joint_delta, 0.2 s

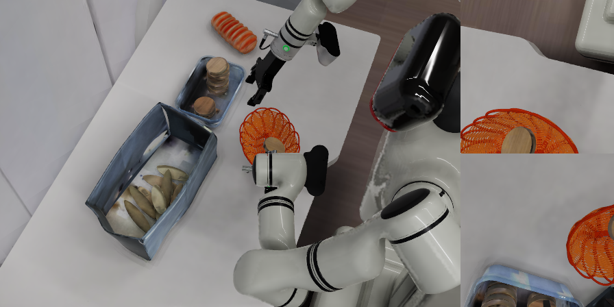R joints 32 72 -131 -102 -124 -54 32, 380 -194 120, 37 23 -90, -42 91 7, 61. L joints -39 -112 139 86 137 56 -83, 272 -49 39, 13 -45 -88, -25 85 -47, 6. Camera 98 595 1227, 20 -47 -86, -92 -39 0

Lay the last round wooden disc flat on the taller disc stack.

R320522476364315575483501 L500500500500500500500494
